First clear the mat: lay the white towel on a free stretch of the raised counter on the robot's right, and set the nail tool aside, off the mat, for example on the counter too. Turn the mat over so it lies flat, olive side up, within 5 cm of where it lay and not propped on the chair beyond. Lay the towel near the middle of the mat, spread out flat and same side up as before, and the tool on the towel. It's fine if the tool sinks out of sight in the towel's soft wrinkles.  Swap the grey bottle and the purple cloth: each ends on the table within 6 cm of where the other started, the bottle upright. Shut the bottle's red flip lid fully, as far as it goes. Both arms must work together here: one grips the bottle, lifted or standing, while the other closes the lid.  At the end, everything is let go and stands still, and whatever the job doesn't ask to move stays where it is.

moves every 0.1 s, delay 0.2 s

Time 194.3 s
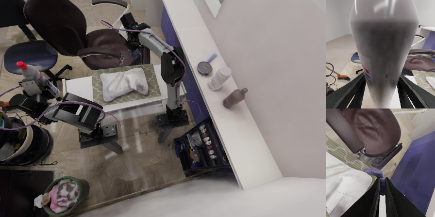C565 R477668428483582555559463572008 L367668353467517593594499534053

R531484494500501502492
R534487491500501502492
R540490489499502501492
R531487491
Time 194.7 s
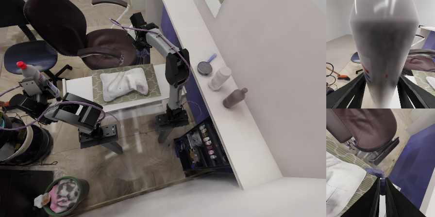C565 R489668429487583555562463569008 L367668353467517593594499534053

R530487490501501502492
R532489487500501502492
R538492485499502502492
R530488489
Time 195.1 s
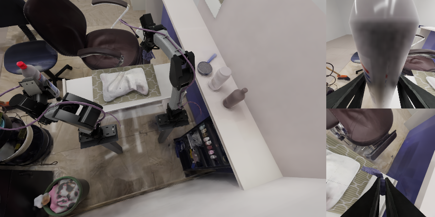C565 R501668428492584554564463567008 L367668353467517593594499534053

R529490487501501502492
R529493483500501502492
R534496480499502501492
R527491485
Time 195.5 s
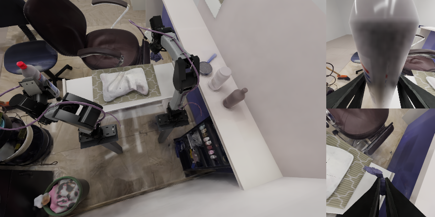C565 R513669426496584553568463564008 L367668353467517593594499534053

R526492483501501502492
R528496479500501502492
R532499475499502502492
R524495482
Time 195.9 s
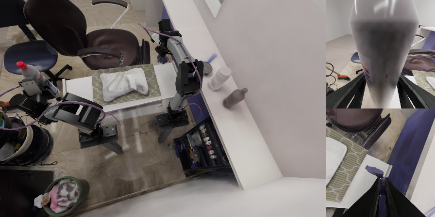C565 R524670422500585552570463561008 L367668353467517593594499534053

R522496481501502502492 L506501506500503500490
R523499477500502502492 L511501513500506500490
R528503472499503502492 L516502519500508500490
R522498478 L513502515500506500490
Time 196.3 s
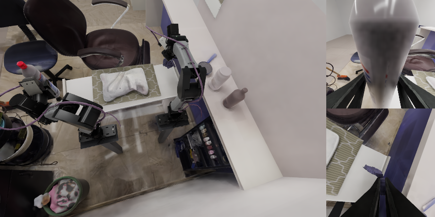C565 R534672418503586551573463558008 L367668353467517593594499534053

R519499477501501502492 L516503519500508500490
R519503474500501502492 L520503524500510500490
R523506469500502503492 L525504531500512500490
R517501476501502503492 L518505524500509500490
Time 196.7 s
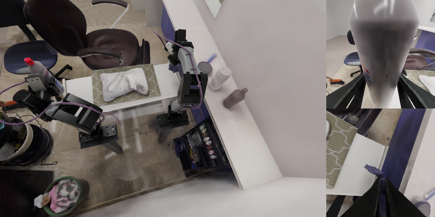C565 R544674411507587549576463554008 L373668359475517595597499525053

R514502476501501502492 L516504523500508500490
R513506474501501502492 L516503525500508500490
R517512468500503503492 L521503531500510500490
R513506475500502503492 L516501525500508500490
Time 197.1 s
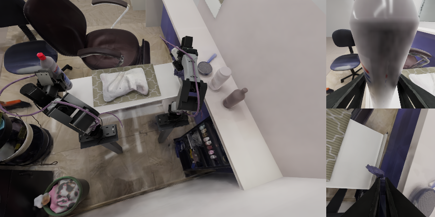C565 R553678402511588547579464550008 L382669369491517598600499509053

R501511480 L510501522501506501490
R492520480502499503492 L507501522502505502490
R488530475501499503492 L510503526502507502490
R482529479502500502492 L507507522503506503490
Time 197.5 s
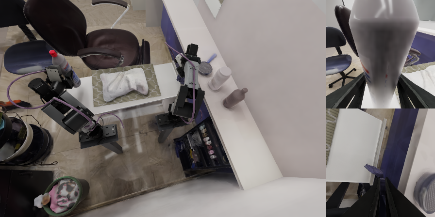C565 R559684394513589545582465546008 L391673376503519598600497497053

R476525487504499502492 L500509515503502504490
R472526490505500502492 L495511510504500504490
R481516494505502502492 L495507506504499504490
R482514494505504503492 L497511503503499503490
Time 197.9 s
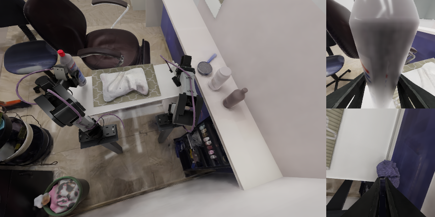C565 R554694386512590542580467549008 L395678381511520597599496489053

R482511496505504503492 L499512502502499502490
R479514493504504503492 L499514502
R483511493503504503492 L499513501
R488508496502505505492 L499511501
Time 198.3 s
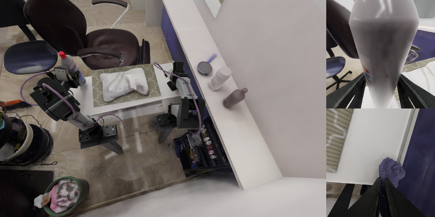C565 R547703382511590543580466550008 L394682382511518598599498490053

R491507498502505507492 L498509501
R492507498501504508492 L499508500
R490507497500502508492 L499508500
R490504498500501507492 L499506500
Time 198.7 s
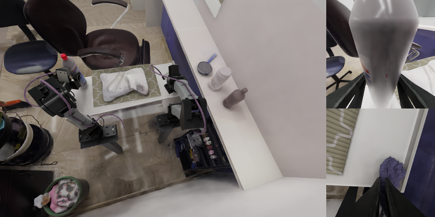C565 R544707381510590543581467549008 L394685383511518598599499489053

R490504498499501507492 L499507500
R490505498499500508492 L499509500
R489507497498500509492 L500511500
R489507496498500509492 L500512499
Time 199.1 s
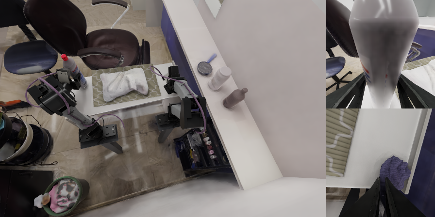C565 R543709380509590542583471547008 L394686383511517598599500489053

R491504497499500508492 L500509499
R493501498500500506492 L499505500
R494499499500500505492 L499504500
R494499499500500505492 L499504500
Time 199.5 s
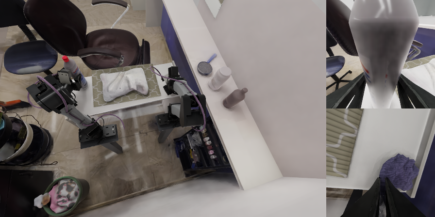C565 R541712379505592540584475548008 L394688383511517598599499489053

R494499499500500504492 L499504500
R494498499501500504492 L500505499
R495498499501500504492 L500504499
R497498499 L500503499
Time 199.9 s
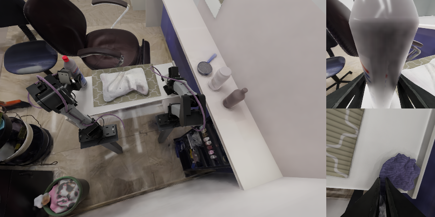C565 R541712379503592539584476548008 L394688383510516598599500489053

R498500498 L500502500
R499501498 L500502500
R500501498 L500502500
L500502500
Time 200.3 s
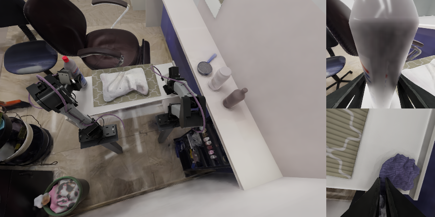C565 R540711379500591541585479548008 L394688383510516598600500490053

L500502500
L500502500
L500502500
L500502499
L500502499
L500502499
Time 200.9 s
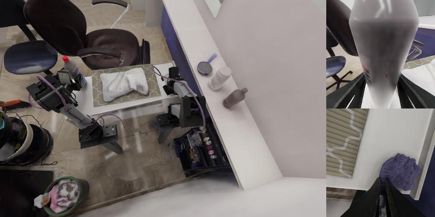C565 R540711379500592540585479548008 L394688383509516598600500491053

L500502499
R501500500500500499527 L501502500499500499537
R501500501500500499527 L501502500499500499537
R501500501500500499521 L500502499499500499531
L501503499
L501503499
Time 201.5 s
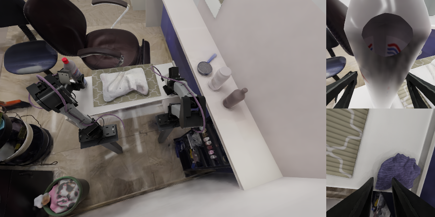C565 R540712379500592540585479548033 L394688383509516598600500491087

L501503500
L501503499
L501503499
L501503499
R500487501 L499499489
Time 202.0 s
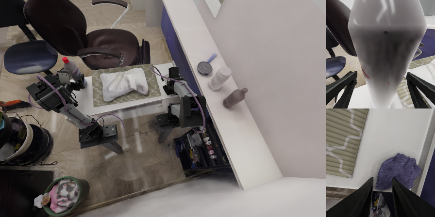C565 R540712379500592540585479548034 L394688383509516598600500491088

R500476501 L498496478497500500500
R499461503501502501500 L499491470496500501500
R498453505501503502500 L500488469496502502500
R498458502499504503500 L504493473495503500500
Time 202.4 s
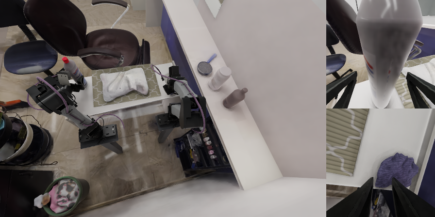C565 R540708379500592540585479548034 L393688379508518598600499492088

R496458503496508507500 L506487473489504497500
R493455505495512510500 L506475472485504497500
R490452511495515514500 L505465475485504498500
R489453512495517516500 L507471478484504496500
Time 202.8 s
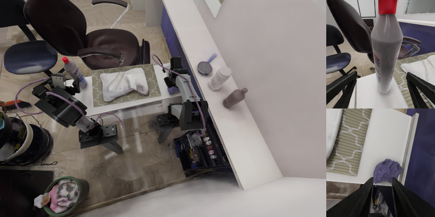C565 R539692383500590543588480543034 L391681371505523597600502494088

R491470505494513513500 L513496483486504491500
R493482499495510510500 L514510488489504490500
R494491495495506508500 L512512493494503492500
R495493497496505506500 L506504496498502497500
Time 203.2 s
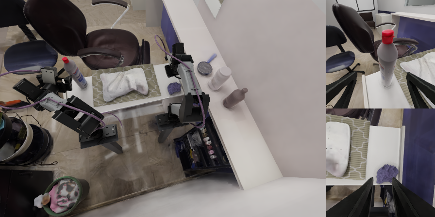C565 R537678390496591542595491530034 L390670366506534594600504492088

R495490501498504506500 L502498498
R495490502499503505500 L500497499
R496493501500502504500 L500496500
R496495500500501503500 L500495501
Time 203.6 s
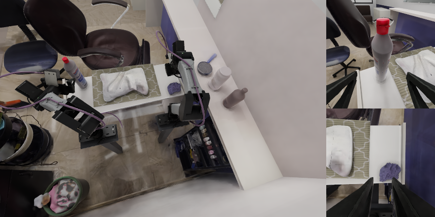C565 R536677389494592539597496526034 L392673364509538592600499491088

R497496499 L500495501
R497496500 L499495501
R497496500 L499496501
R497496501 L499498501
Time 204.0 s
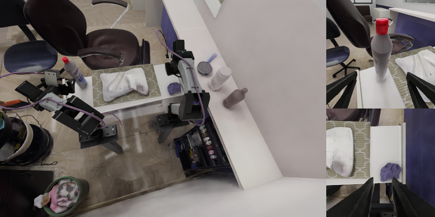C565 R536676389494592538597497524034 L392673364509537592600499490088

R498497501
R499498500
hold
hold
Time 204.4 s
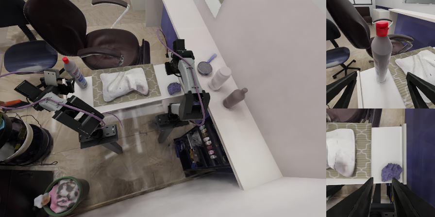C565 R536675389492592539597498524034 L392672364510537593599500490088

hold
hold
hold
hold
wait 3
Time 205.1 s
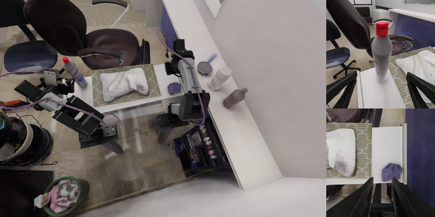C565 R535675389492592539597499524034 L392672364509536593599500490088

hold
hold
hold
hold
